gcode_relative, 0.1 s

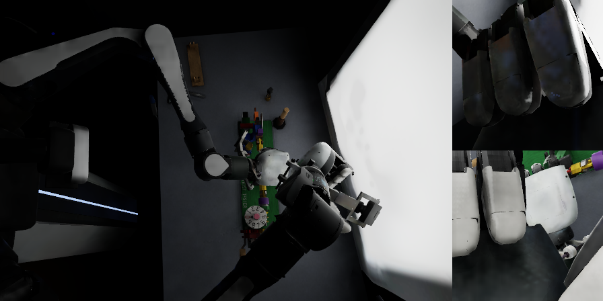R 595 -97 317, 32 -53 -79, -17 -85 50, 90, tips 27 132 70, 31 13 79, 22 72 5, 35 72 -11, 51 70 -24. L 480 30 109, -5 -25 -97, 99 -10 -2, 9, tips 38 -88 69, 36 -52 70, 19 -71 12, 34 -70 -2, 41 -78 -26. Camera 358 -130 866, 3 29 -96, 99 -11 0

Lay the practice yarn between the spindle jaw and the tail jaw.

T1 G91 G1 X0.0 Y0.0 Z0.0 A0.0 B0.0 C0.0 S94.3
T2 G91 G1 X0.2 Y0.3 Z0.3 A0.0 B0.0 C0.0 S36.9
